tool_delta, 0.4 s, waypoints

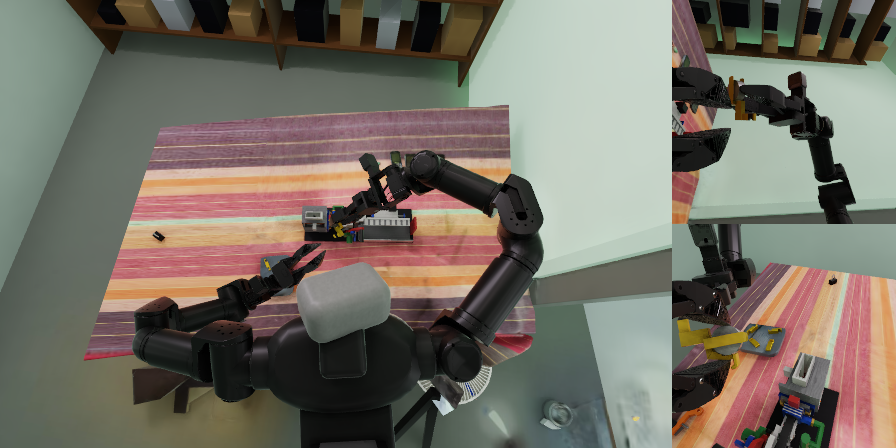R -12 995 311, -66 72 -22, 68 69 23, 39. L -64 996 226, 80 -24 54, 56 -1 -83, 22. Camera 1286, -1 96 30, 100 2 0

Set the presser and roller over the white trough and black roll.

R500500500500500500461 L503498568501501500501
